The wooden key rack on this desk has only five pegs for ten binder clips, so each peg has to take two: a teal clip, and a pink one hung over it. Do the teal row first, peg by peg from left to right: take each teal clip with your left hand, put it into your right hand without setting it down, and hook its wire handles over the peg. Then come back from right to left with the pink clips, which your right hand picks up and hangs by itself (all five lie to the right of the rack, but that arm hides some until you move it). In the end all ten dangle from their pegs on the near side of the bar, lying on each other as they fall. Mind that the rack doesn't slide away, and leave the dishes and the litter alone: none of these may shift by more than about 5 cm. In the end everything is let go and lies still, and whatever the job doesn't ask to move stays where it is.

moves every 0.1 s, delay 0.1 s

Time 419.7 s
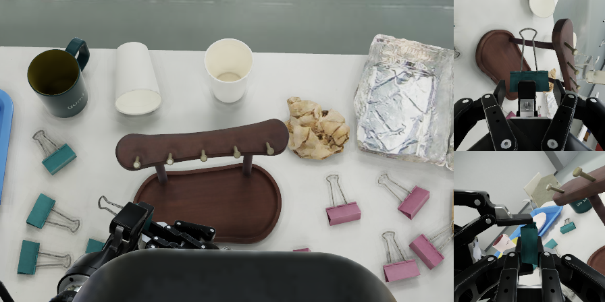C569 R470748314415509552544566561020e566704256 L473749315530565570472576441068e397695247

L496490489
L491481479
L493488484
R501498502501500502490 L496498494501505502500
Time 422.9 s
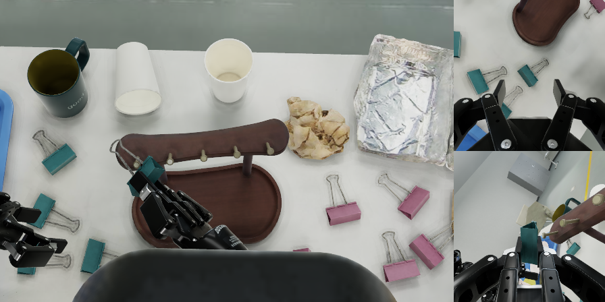C569 R473735327433504574539587531020e566704256 L439762316551585512439526575068e385666268

Re501497508 L488511504504515510500
R500498501 L489512502504515509500
L489513501504515510500e508495516
L489513500503515510500e509495517
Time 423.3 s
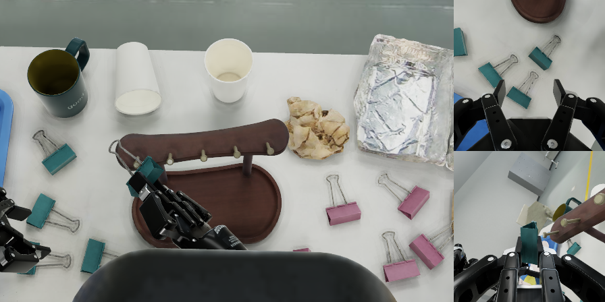C569 R472734327432504574538587531020e566704257 L433768314539592505454514588068e388666273

L490510504504516510500
L491512501503515510500
L492514498502515510500
L493515498502515511500
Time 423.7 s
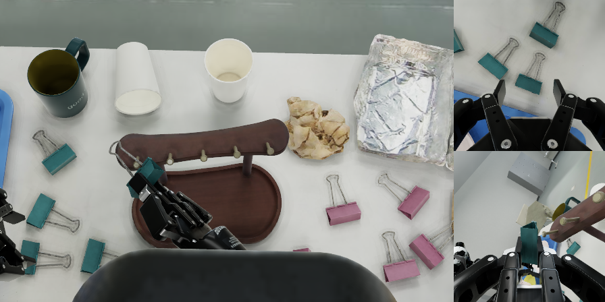C569 R473735326432504574538587531020e566704257 L427774314525597502474505596068e392665278

Re500497507 L495515498502515510500
Re500497507 L499508500501509505500e510498513
R500498501 L500507500501507505500e511497514
L499507504502510507500
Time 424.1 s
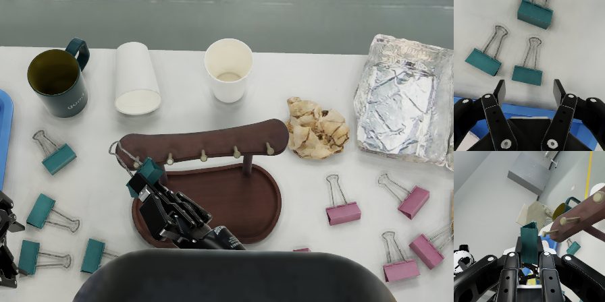C569 R472734327432504574538587531020e567703259 L425779312514599501488501599068e395666282

L500508501501510506500
L501505501500505504500
L501504501500504504500
L500505501501506504500
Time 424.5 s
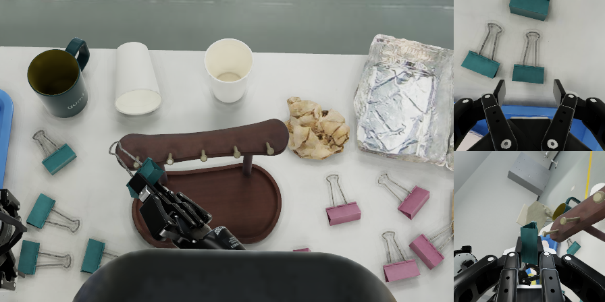C569 R473735326432504574538587531020e567703259 L424781312507600500498500600068e399667285

L500506501500506504500
L500506501500506504500e512500510
L502506501500506504500e513500511
Re499498506 L504503504501505502500
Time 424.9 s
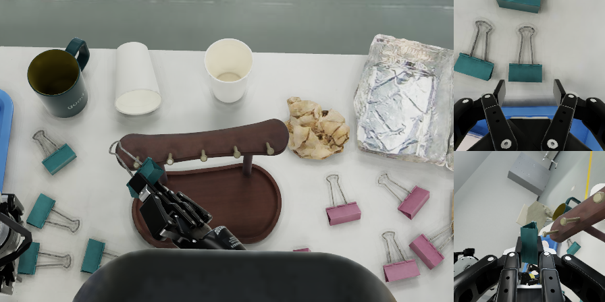C569 R473735326432504574538587531020e567703259 L423784311501600499506501600068e402668287

Re499498506 L503501504
R499499501 L500500502
hold
hold
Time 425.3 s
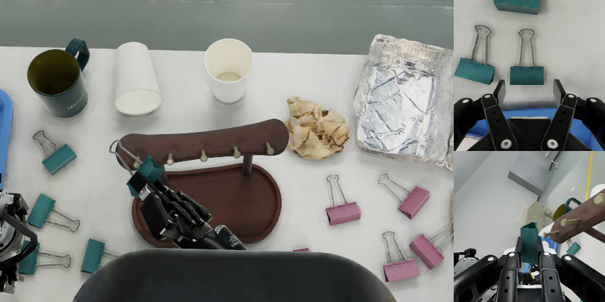C569 R473734327432504574539587531020e567702260 L424784311500600500508500600068e404668288

hold
hold
hold
hold
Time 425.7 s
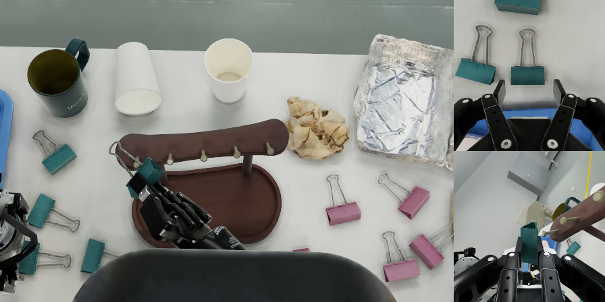C569 R472735326432504574538587531020e566703260 L424784312500600500508500600068e404668288

R501503501501502501490 L500502501
R502506502501503501490 L501504502501499501500
R502509501 L501506500
R503508502 L501507498
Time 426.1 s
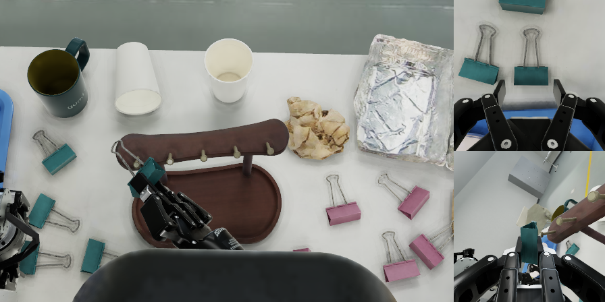C569 R473736327434502575538587531020e565703259 L424785313499600501508499600068e404669289

R504508502 L500506498
R504508501 L501506498
R506507497 L501506498
R507505494 L501505498
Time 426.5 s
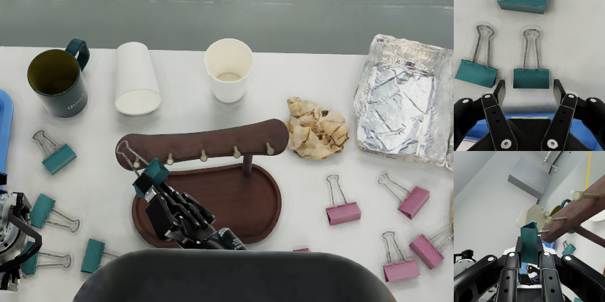C569 R474739327434502575538587531020e564704258 L424788313499600501508499600068e406670289

R508504494 L500504498e505500504
R505503497 L500503498e505498504
R505502497 L501501502
R505502496 L502501501
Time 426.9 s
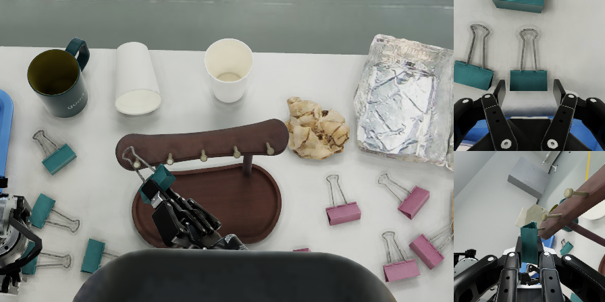C569 R476739326434502575538587531020e566704257 L424789313499600501508499600068e407671289

R506503495 L500502499
R506503495 L500503499
R505502496 L500503498
R503502498 L501502497
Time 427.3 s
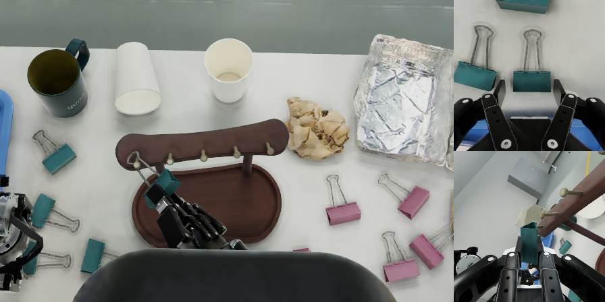C569 R478740324434503575538587531020e567704256 L424789313499600501508499600068e408671290

R502501499 L500501497
L500501498
L500501498
R501502499 L500501498
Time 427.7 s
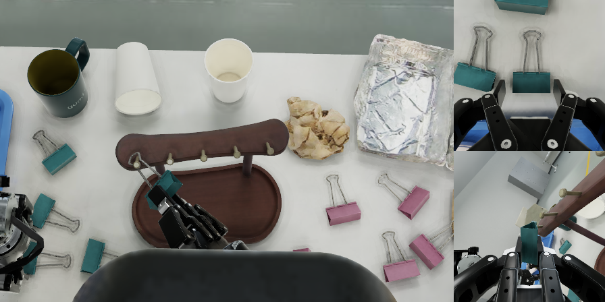C569 R478740324434502575538587531020e568704256 L424789313499600501508499600068e408671290

hold
Re500498504
Re500498505
R500498502
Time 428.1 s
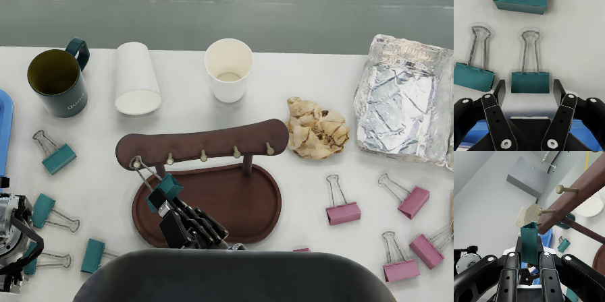C569 R479741324434503575538587530020e568704256 L424790313499600501508499600068e408671289

hold
hold
hold
R500500500500500500520 L500500500500500499460
R500500500500500500520 L500500500500500499460
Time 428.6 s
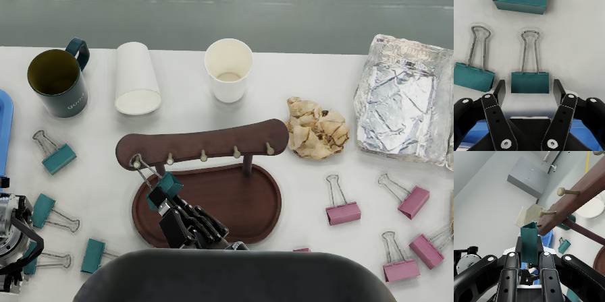C569 R479740324434503575538587530022e568703257 L425790312500600501508499600056e408671289

R500500500500500500517 L498500500500500500460
L499500500500500501460
L499500500500500500460
L500500500500500500460
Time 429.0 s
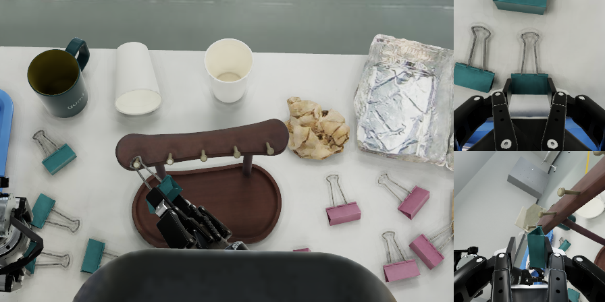C569 R479740324434503575538587530039e568703257 L424790313500600501507499600050e407671289

hold
R500507500497500497500 L500489500
R500515500494500495500 L500479500
R500517500493500493500 L499481503499496497490
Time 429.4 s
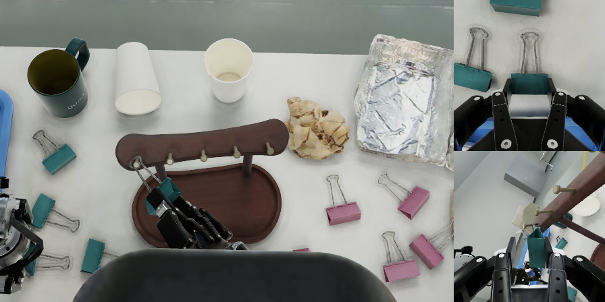C569 R479744324435509575542587526039e568703258 L425786311500600500508500600050e406669289

R500519500492500492500 L499488503498491495490
R501509499497499495500 L502490503497487493490
R503502497501499498500 L504488503497485491490
R506501495503499498500 L505488502497484491490
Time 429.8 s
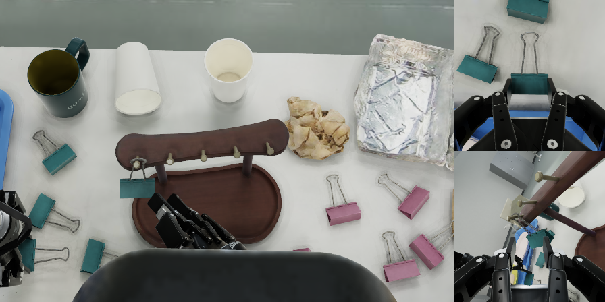C569 R479748323435518574548585522039e570702259 L426781312511599496491505599050e402666288

R507502493503499497500 L506489500496484491490
R508502492503498497500 L510489500495484490490e495494498
R509502492504498497500 L511489500496484490490e496494498
R509502493504499497500 L514487504497485491490
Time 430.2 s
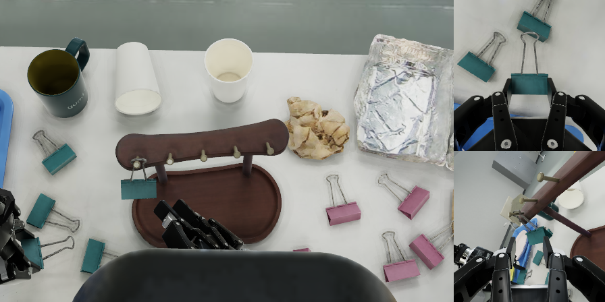C569 R482748321434516573551581528039e572702259 L431777311526596493469515594050e399664286

R508502492503499497500 L516486503496484491490
R509502492503499497500 L517487500495484491490
R510502493503499497500 L517488499495484491490
R510502493503499497500 L519488499496484491490
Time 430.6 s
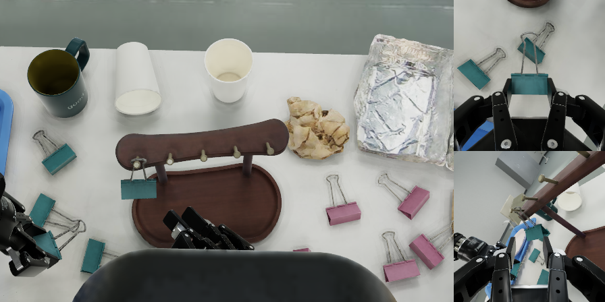C569 R485748317433515573554578533039e575701258 L439771312540591494451527583050e396663284

R509501493503498497500 L520489499496485491490
R509501493503498497500 L521489498495485490490
R510501493504499497500e508501489 L521489499496484491490
R510501493504499497500e508502487 L522489499496484491490
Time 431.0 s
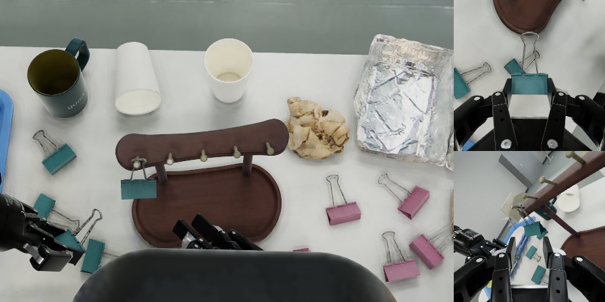C569 R488747315432513572556573540039e579700257 L448766312554584500438540567050e393664281

R510504492502499497500 L523489498495484490490
R509502494503499497500 L523490498495484491490
R509501494503499497500 L523490498495485491490
R509501493503499497500 L524489498495485490490
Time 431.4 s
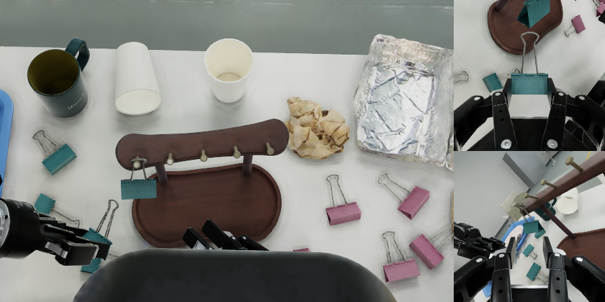C569 R492748312431513571558569544039e582700254 L458761311564576507431554548050e391666277

R509501494504499497500e507500489 L523490499495484491490
R508502495503499497500e506501487 L523491499495484491490
R508503493502499497500 L524490499496485490490
R508501494503499497500 L524491499495485490490
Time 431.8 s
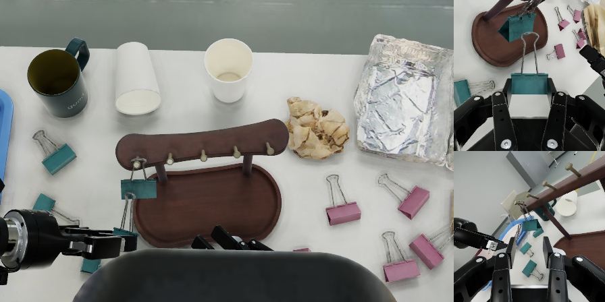C569 R495748310430512570560564549039e584700252 L468756312572567519430566528050e390669274

R507501496504499498500 L524492499495485491490
R506501496503498498500 L524492499495485491490
R505502496503498497500 L524492498495485490490
R505501497504499497500e504501489 L522494499495484490490
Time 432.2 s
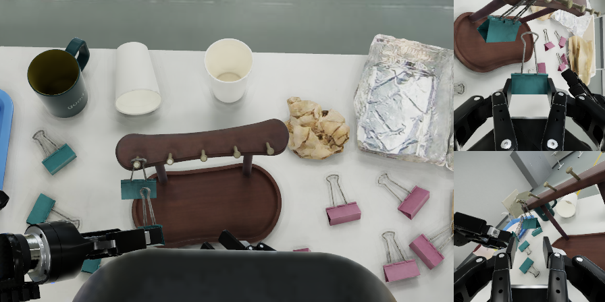C569 R497748308429511569561559554039e586699250 L478752312574559531436577507050e390673271

R504500498504499497500e503502488 L522495499495484490490
R504503496502499497500 L521495499495485490490
R503502498503499497500 L520495499495485490490
R502501500504499497500 L518497500495485490490
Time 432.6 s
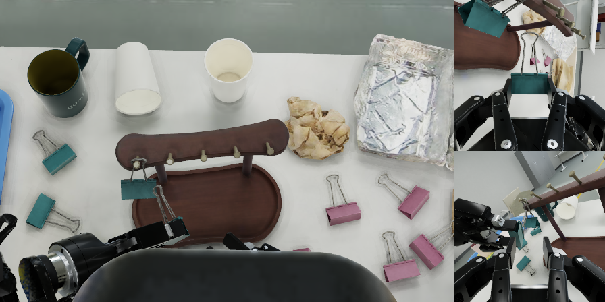C569 R498748307428510568562553558039e587699248 L485750313573551546448585488050e392681267

R501501501504499497500 L517498500494485489490
R499501502504499497500e499502495 L516498501495485489490e512527478
R498501502503498497500e498502494 L514499501495485490490e514528475
R496502501502498497500 L511504499493484490490
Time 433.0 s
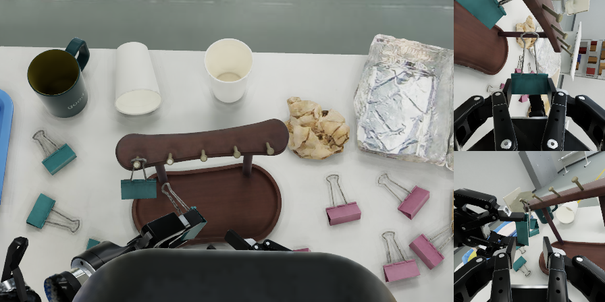C569 R498748308427509567563546562039e586700248 L491749315568544558465590472050e396689261

R495501503504499497500 L510503501494484490490
R491501508 L506501500497491494490
R488501509 L504501498499498498490e506509485
R488500508 Le503507486
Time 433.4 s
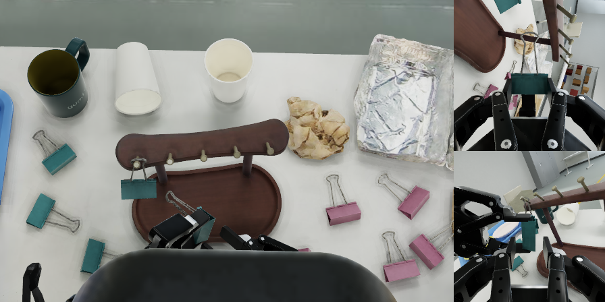C569 R495749310426509567564542564039e584700249 L493749316563541566477591465050e400696255

R491499507 L500503497
R493500506 L500502498
R493500505e493504497
R493500504e494504496 L500499502
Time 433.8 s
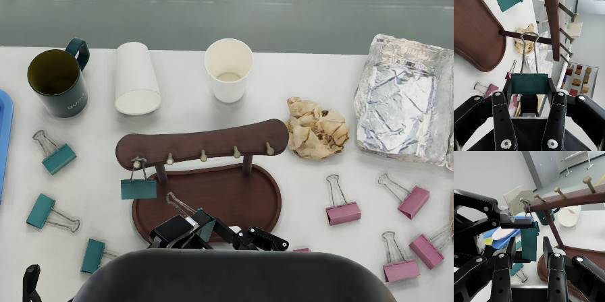C569 R493748314426509567564542565039e581701250 L493750315563542565478590463050e401697252

R494501502 L500499502e503504491
R494501503 Le503504489
R496500503 L500503496
R497500501
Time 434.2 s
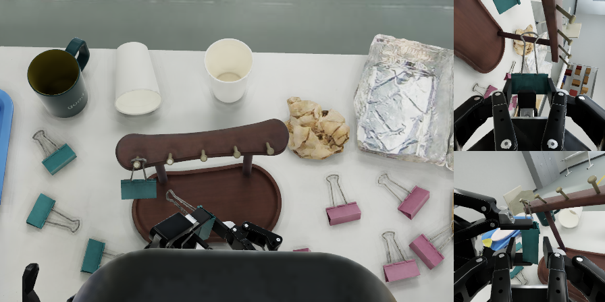C569 R491749314426509567563542565039e580702250 L493750315563542565478590463050e401698250

hold
hold
hold
hold
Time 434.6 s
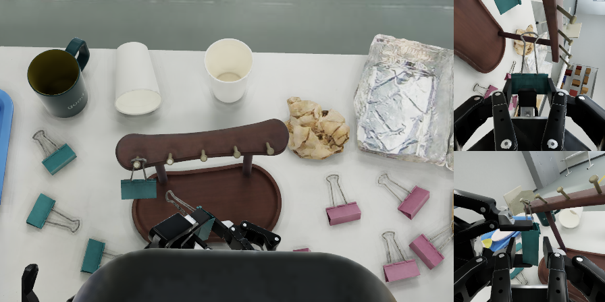C569 R490749314426509567563542565039e579702250 L493750315563542565478590464050e401698250

hold
hold
hold
R500500500499500500460
